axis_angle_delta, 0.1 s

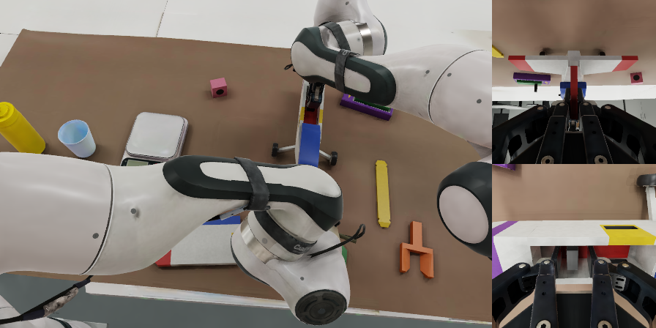R 631 -125 99, -1 1 -100, -100 7 2, 34. L 348 -106 153, 81 -4 -59, 5 100 1, 9. Camera -4 8 856, 49 3 -87, 9 -100 2

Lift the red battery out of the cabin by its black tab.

right position: -0.1 -0.3 -0.4; rotation: -0.61 -0.77 -0.17 0.8; gripper: 0.0
left position: 0.0 0.0 0.0; gripper: 0.0
